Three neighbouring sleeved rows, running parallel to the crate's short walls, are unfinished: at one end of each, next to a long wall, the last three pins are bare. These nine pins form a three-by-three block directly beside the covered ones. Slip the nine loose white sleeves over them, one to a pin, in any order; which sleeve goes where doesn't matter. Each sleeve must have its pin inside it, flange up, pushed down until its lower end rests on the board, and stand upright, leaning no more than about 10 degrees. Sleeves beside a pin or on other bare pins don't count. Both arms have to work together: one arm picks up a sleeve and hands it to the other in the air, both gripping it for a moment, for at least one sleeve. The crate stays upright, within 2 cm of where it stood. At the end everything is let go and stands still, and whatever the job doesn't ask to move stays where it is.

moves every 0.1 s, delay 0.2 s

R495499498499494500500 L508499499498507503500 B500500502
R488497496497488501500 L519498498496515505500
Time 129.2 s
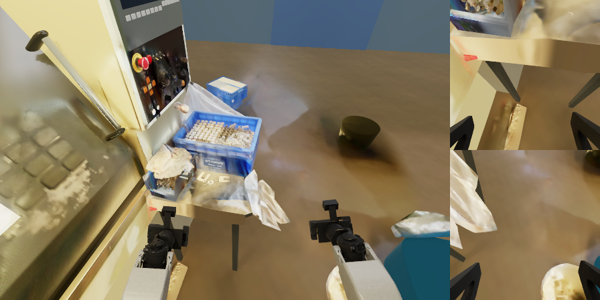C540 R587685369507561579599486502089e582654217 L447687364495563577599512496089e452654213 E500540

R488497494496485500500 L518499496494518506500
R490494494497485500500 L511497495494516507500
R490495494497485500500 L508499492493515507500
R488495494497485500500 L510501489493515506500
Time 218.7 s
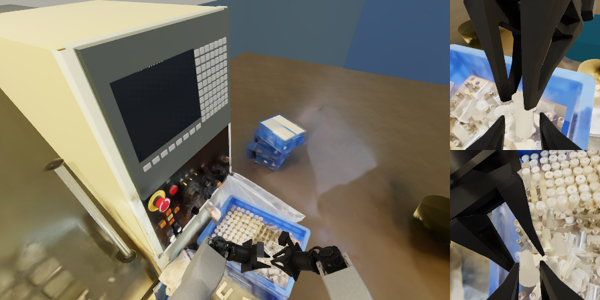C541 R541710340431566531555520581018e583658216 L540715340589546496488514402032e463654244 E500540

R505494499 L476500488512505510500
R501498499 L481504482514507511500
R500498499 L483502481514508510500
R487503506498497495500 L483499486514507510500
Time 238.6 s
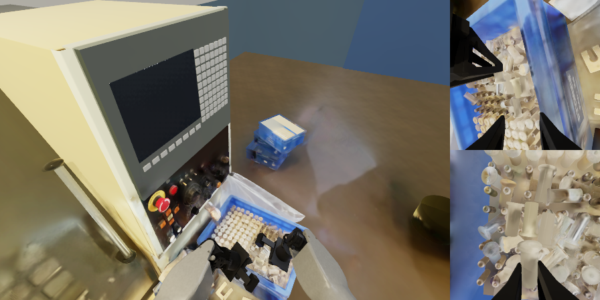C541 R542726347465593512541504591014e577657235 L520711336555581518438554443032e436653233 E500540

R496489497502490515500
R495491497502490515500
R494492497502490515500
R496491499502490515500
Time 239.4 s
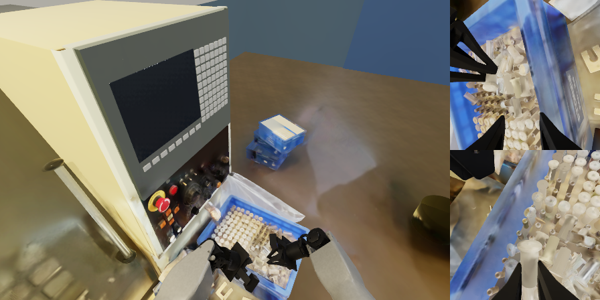C541 R538719344426568501509509599014e581656238 L520711336555582518438554443032e437653233 E500540

R496497501501497506500 L510491513
R496496501501497505500 L509498507
R496497499501497505500e506497507 L508503504
R496497500501497505500e508497507 L508505502
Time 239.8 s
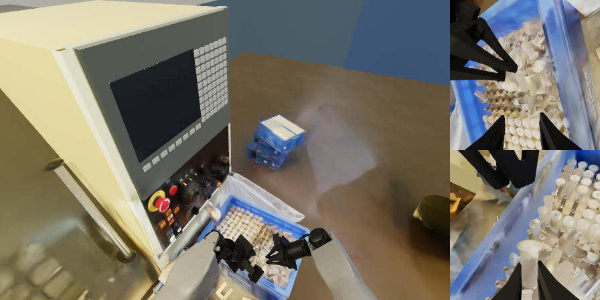C541 R537718343419559496501508600014e581655242 L523708342555581519438555444032e440653238 E500540

R499498500500497504500 L509503503
R502499502500498503500 L507501504
R501498502501498504500 L506501505
R498497501501498504500 L506502504
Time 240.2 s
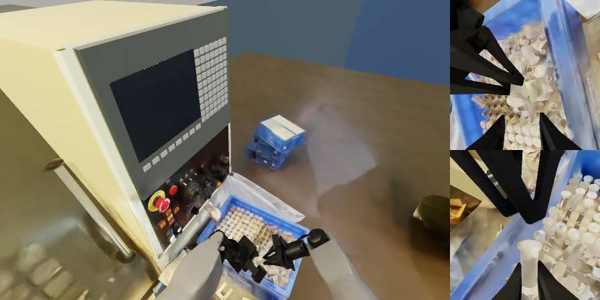C541 R534718343416553493496508600014e582654244 L526710342555582517438554443032e443653239 E500540

R499498500500498503500 L506502503
R499498500e507498503 L504499502
R499497501e507498501 L501498501
R502498501
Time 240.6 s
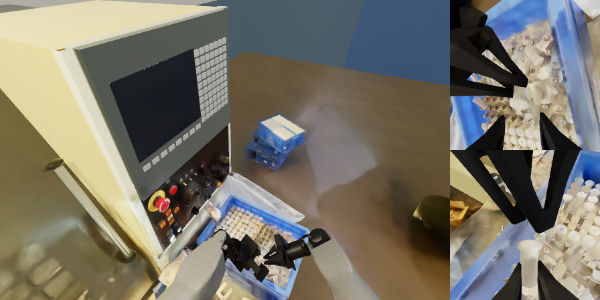C541 R534718343414550491493507600014e582653246 L528711343555582518438554443032e444653240 E500540

R504499502
R503499501
hold
hold
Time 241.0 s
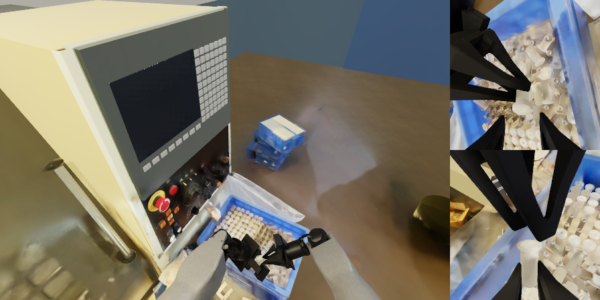C541 R534717343413549490493507600014e583653246 L528711344555582518438554443032e445653240 E500540

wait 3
L503502500500500502500
L505505500499500504500
L506506500499501504500
L508504501500501504500
L505503502500500504500
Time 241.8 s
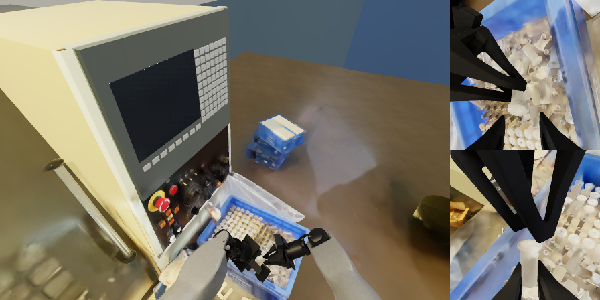C541 R534717343414549490493507600014e584653246 L529713343552584517436551443032e446653241 E500540

L504503501
L505503501
L503502500500500500495
L502500500500500500495
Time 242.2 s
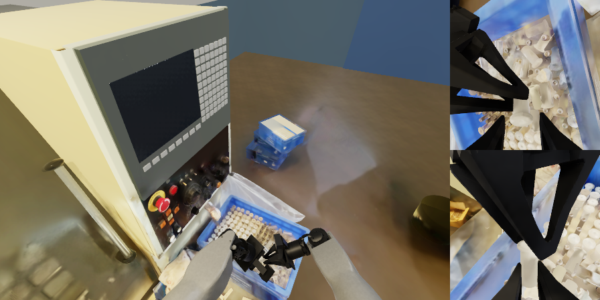C541 R534717343414549490493507600014e584653246 L531714344549586517434549443032e448653243 E500540

L502499501500500500490
L501499500500500500490
L501499500500500500490
L501499500500500500491
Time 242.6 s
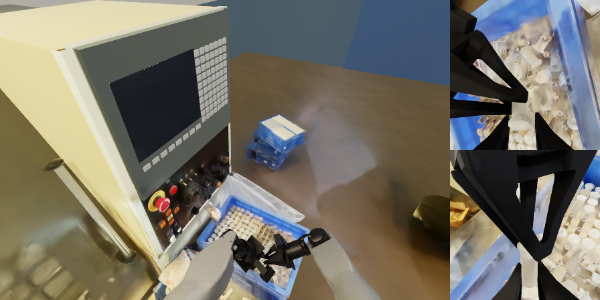C541 R534717343414549490493507600014e584653246 L531715344549586517434549443021e448653243 E500540

L500499500500500500495
L501499500500500500495
L501499500500500500495
L500499500500500500505
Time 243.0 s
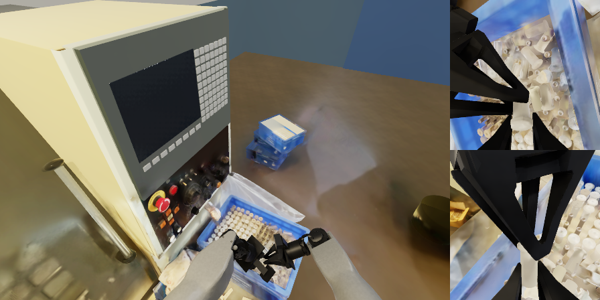C541 R534717343414549490493507600014e584653246 L531715344549586517434549442019e448653243 E500540

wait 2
R500499500500500500518
R500499500500500500518
R500499500500500500513
hold
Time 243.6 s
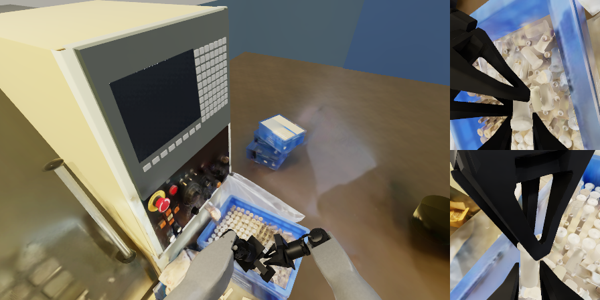C541 R534717343414549490493507600024e584653246 L531715344549586517434549442019e449653243 E500540

hold
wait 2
R512492502 L496493500
R524485503 L492488500
R528484501498508498500 L483492504498496506500
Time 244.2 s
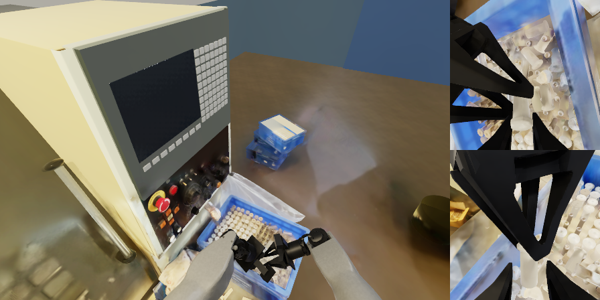C541 R534717343414549490493507599030e585653245 L531715344548586517434549442019e448653243 E500540

R525487499495515496500e521504472 L474499508496492514500
R517493488493516496500e517506463 L473505511495490517500
R514498481492515496500 L477504514496490516500
R516497482493516496500 L479505513495490516500
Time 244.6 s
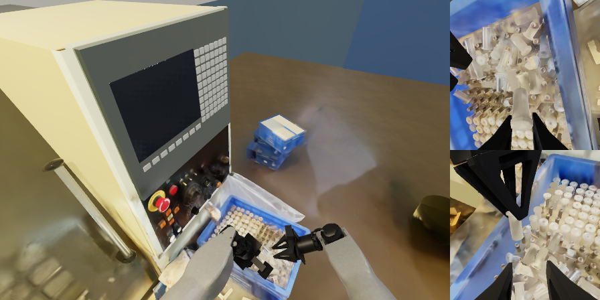C541 R544710345415552502509512599030e590654239 L522713346533593516433535434019e449652245 E500540

R513493484494516496500 L482506511495490516500
R513493485494516496500 L481507513495490517500
R513494484493516497500 L480508513495490517500
R510494482493516497500 L480508514495490516500
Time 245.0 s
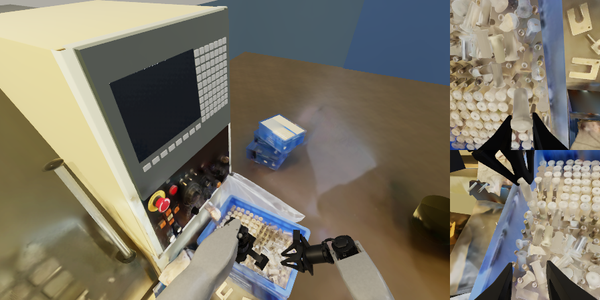C541 R550708340419558514531520593030e592656226 L514716349511599513437517424019e452651251 E500540

R509494483494515497500 L481508513496490516500
R504496488496509498500 L489504508497494510500
R500499494499503499500 L492504507497495508500
L490506506497494509500
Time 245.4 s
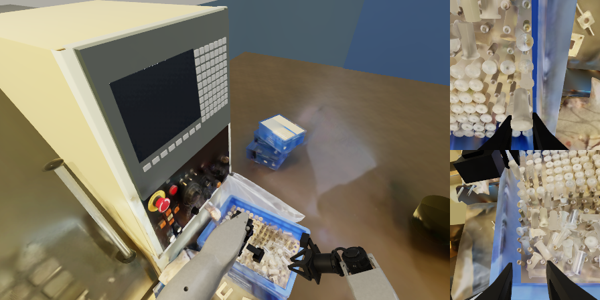C541 R555706335427563525551526582030e590657215 L506720354487599506446498416019e458648259 E500540

R499497501 L489508506497494510500
R499497501 L494503505498496506500
R499498501 L497503504499498503500
L497506502
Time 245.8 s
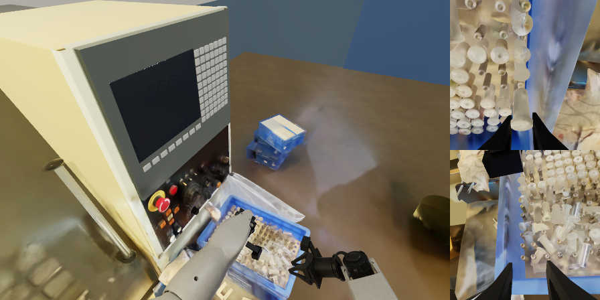C541 R555707333427564526552527581030e590657212 L502723356476597501453489412019e462646264 E500540

L497508501e497497504
L497508501e496497503
L495506502
L494504503
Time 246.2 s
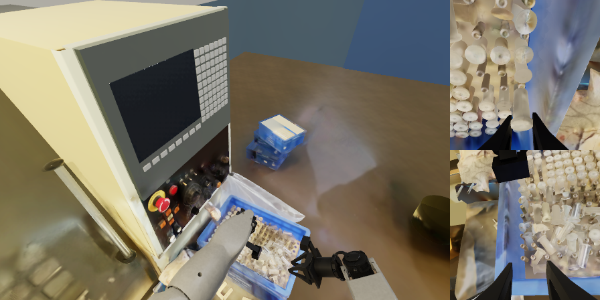C541 R555707333427564526552526581030e589657212 L502725356474597499454487412019e464645266 E500540

L496502501
L497501501
hold
hold
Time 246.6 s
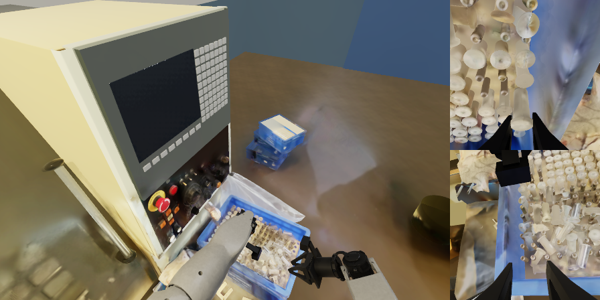C541 R555707333428564526552526581030e589657212 L502727356474597499454487412019e464644266 E500540

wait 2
L497500500
L495500499
L495502499
L494506500
L496507501
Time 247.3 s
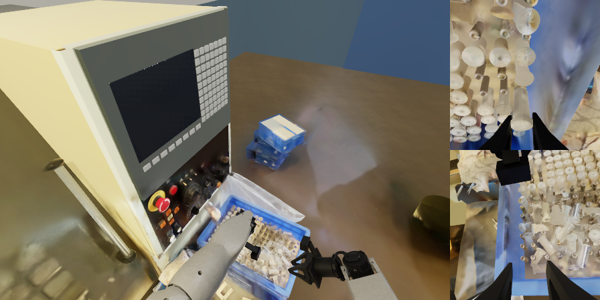C541 R555707333428564526552526581030e589657212 L501727357474597500454487412019e464644267 E500540

L497506499
L499503499
hold
hold
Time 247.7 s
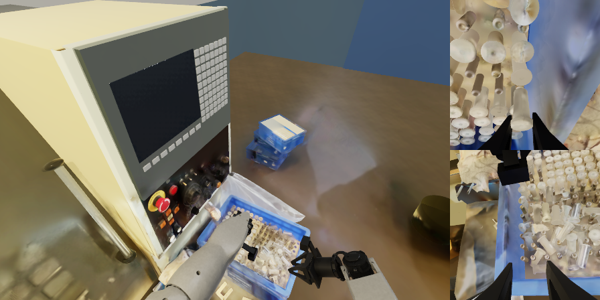C541 R555707333428564526552526581030e589657212 L498729357474596500455487412019e463644267 E500540

hold
L501499499
L500499499
L499502499
L498506499
L499507500
L500504499
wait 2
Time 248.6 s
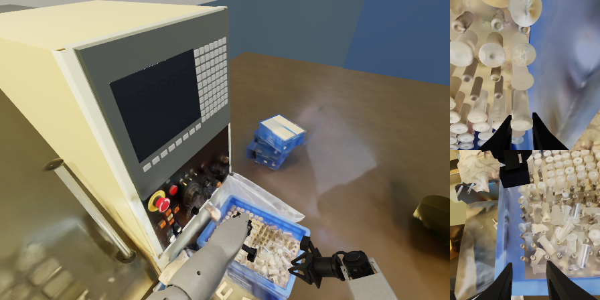C541 R555707333427564526552526581030e589657212 L498731357474597500454488412019e464644267 E500540

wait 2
L500501501498500501500
L500504501495500502500
L501505502494500503500
L503504502494500503500
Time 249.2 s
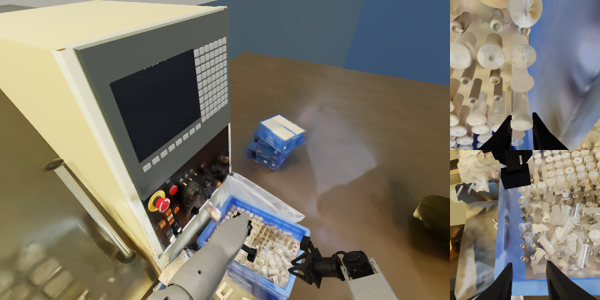C541 R555707333427564526552526581030e589657212 L498732357473596498455486412019e465644268 E500540

L502502501497500502514
L500501499499500501506
L501501498
L499502498
